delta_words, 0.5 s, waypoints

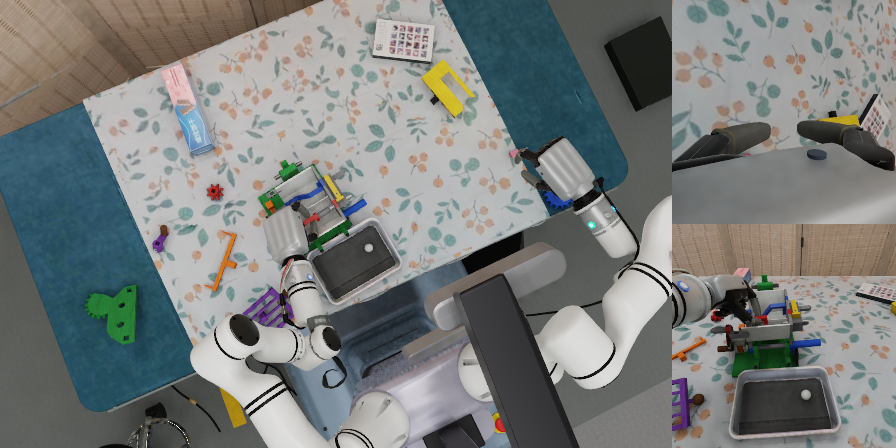R 383 1183 247, -56 81 17, -50 -50 71, 20, tips -11 75 129, -9 120 136, -17 87 82, -34 86 77, -53 91 74. L -51 1262 147, 48 81 33, -53 -2 85, 9, tips -5 77 131, -3 113 138, 7 85 85, 25 87 81, 44 93 78. Camera 1385, 0 99 11, 100 0 0

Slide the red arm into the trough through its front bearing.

R right 0 tipaway 0 open 6t500500500i500499500m500500500 L right 11 up 1 away 7 tipaway 0 close 9t500500500i500500500m500500500l500500500
